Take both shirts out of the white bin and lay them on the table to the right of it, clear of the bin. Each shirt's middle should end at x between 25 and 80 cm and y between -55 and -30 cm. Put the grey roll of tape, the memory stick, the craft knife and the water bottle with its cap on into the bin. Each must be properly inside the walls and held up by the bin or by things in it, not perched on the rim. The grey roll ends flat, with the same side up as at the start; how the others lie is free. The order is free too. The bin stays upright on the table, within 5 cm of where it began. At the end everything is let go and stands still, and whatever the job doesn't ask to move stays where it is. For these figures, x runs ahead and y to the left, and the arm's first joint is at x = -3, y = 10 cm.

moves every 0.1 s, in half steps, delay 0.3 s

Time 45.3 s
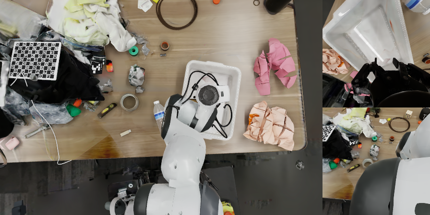C585 R547808292513598513423502564060e508668202

R407484436499514506500
R409490436499512506500
R411498437497514505500
R413504437497518505500
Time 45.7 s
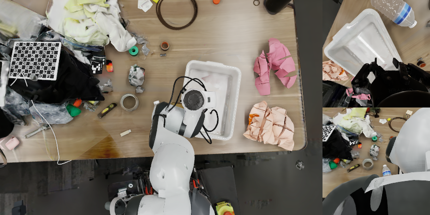C585 R533808286512599511426502568060e503666197

R414508440497518505500
R414510440499518506500
R414514441499518506500
R412516443498518508500
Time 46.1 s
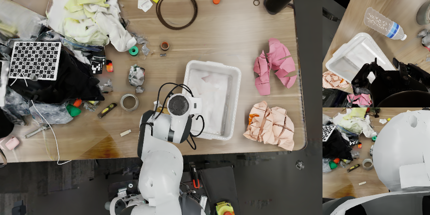C585 R520810280511599509430501571060e499665193

R411518445498518508500
R413520447498518508500
R415522448499520506500
R414524450499520506500
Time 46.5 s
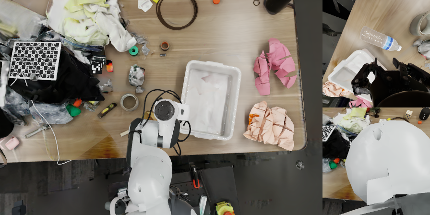C585 R508813274510599506434502575060e495665191

R416526450499518504500
R416526452499518504500
R418526452499518504500
R417526454499518504500
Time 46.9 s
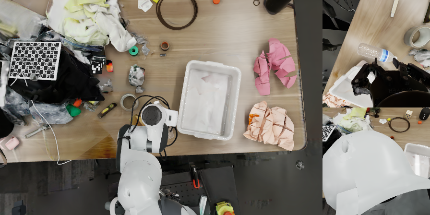C585 R495816268507600504438501579060e491666189

R417526456501518504500
R416526460501518504500
R414526462499520504500
R414526464499520504500
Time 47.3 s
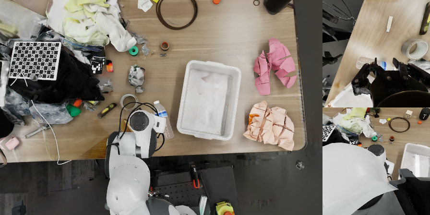C585 R481822261504600502443501582060e486668187

R419524467500518502500
R429520469500516502500
R442516474500514502500
R462508484500512502500
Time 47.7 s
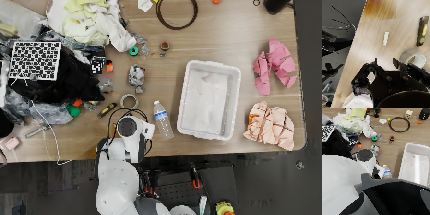C585 R468826255502600501449501586060e481670186

R470504488502512502500
R474502488502512502500
R472502488502512502500
R474500488502510502500
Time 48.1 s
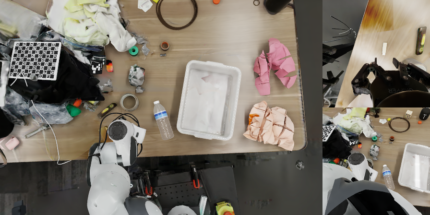C585 R461829252502600500451501587060e477673185

R476500489502510500500
R478500489502510500500
R478500489502508500500
R478500489500508502500
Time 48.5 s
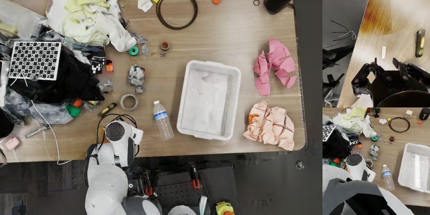C585 R457830251501600500453501588060e476674185

R484498490502508500500
R489496494502508500500
R493494494502508500500
R495492495502508500500
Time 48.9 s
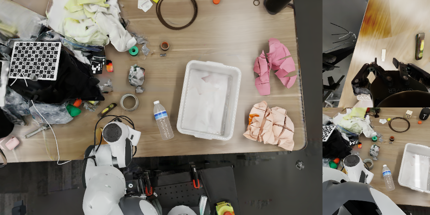C585 R455831250501600499454501589060e475674185

R496492497502506500500
R496492497502506500500
R496492497
R499492496
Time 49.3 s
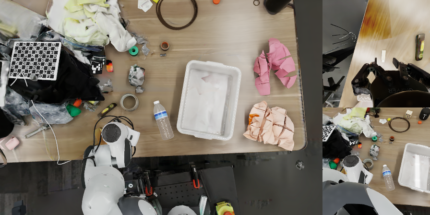C585 R454831250501600499455501589060e474675185

R501494496
R505494497
R507494497
R507494497
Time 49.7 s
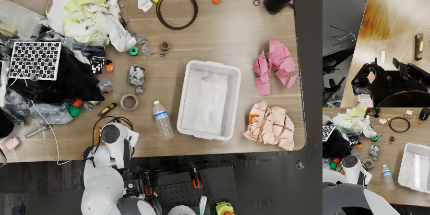C585 R453831250501600500457500590060e474675184

R505494497
R501494496
R499496496
R498498498
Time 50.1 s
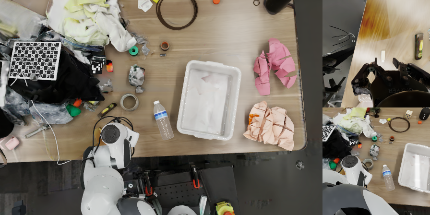C585 R454831250501600500457500590060e474674184

hold
hold
hold
hold
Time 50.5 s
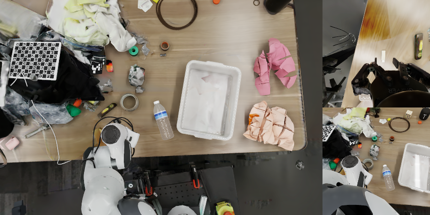C585 R454830249501600500457500590060e474674183

R500506502500498500478
R498512502500498500478
R497518504500498500481
R495524503500498500491
R495530505
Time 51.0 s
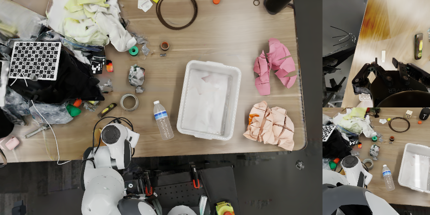C585 R454830249501600500457500590048e474674183

R494534507
R496538509
R493538513500496502500
R493534515
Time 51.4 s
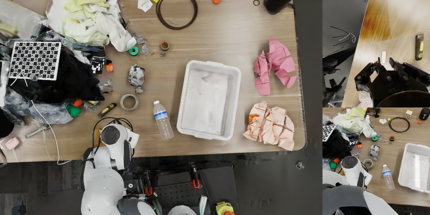C585 R453831248501600500457500590038e474675184

R492534517
R492534517
R491534514
R500500500500500500500
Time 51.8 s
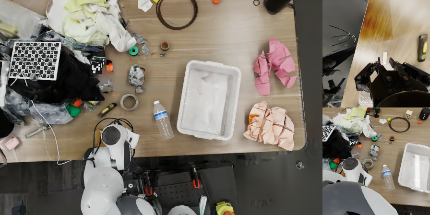C585 R454834248501600500456500590038e473676185

R500500500
hold
hold
hold
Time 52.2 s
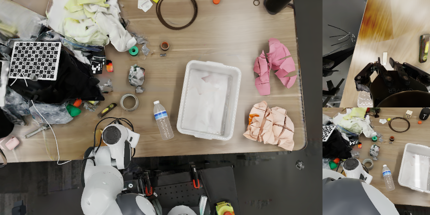C585 R454835248501600500456500590038e473677186

hold
R500502502
R497506505
R496510507500502500500
R494514509
R494518509
R494522511
R494526511
R494530511
R492532511
R492534511
R491534513
R491534513
R493534513
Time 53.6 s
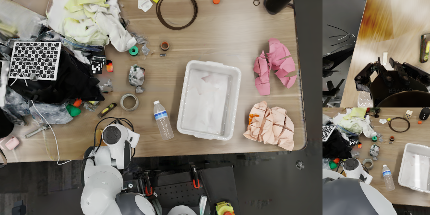C585 R454836248501600500457500590038e472678186

R493534513
R493534513
R491536513
R491536513
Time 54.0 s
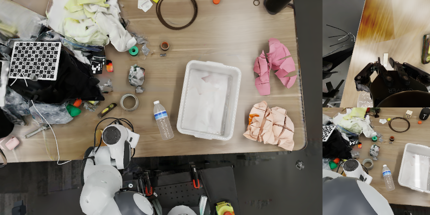C585 R454838248501600500457500590038e471679187

R500500500
hold
hold
hold
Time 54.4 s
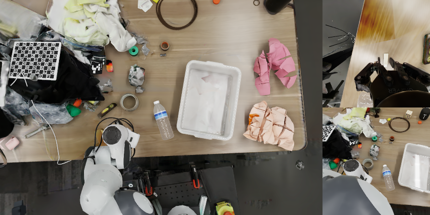C585 R454839248501600500457500590038e471680188

R500500500500500500462
R500500500500500500462
R500500500500500500465
R500502500500500500475
R500504500500500500484
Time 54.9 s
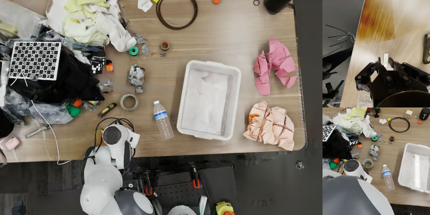C585 R454839248501600500457500590030e471680188

R500504500500500500487
R500504500500500500487
R500504500500500500487
hold
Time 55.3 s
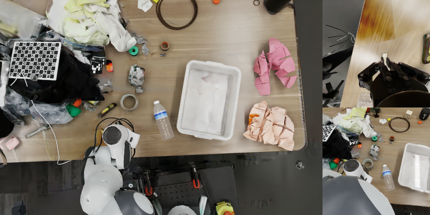C585 R454839248501600501457500590014e472679187

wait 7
R518474502500496500490
R534446505500490500490
R568416508498482500490
R594390511498474500490
R609374506498470502490
R613368497496468501490
R607376487493468503490
